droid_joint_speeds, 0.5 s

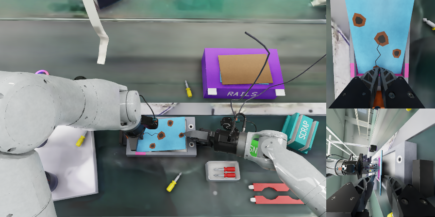R joints -97 -22 66 -113 124 39 11, 321 -87 75, 25 92 -30, 1 -31 -95, 25. L joints 134 88 -109 -114 -99 10 -19, 337 73 37, 0 -14 -99, -100 -1 0, 0. Camera 96 -2 859, 38 0 -92, 1 -100 1

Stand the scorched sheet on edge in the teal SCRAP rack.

[0.11, -0.19, -0.09, 0.05, -0.04, 0.01, -0.11, 1.00, 0.00, 0.00, 0.00, 0.00, 0.00, 0.00, 0.00, 1.00]
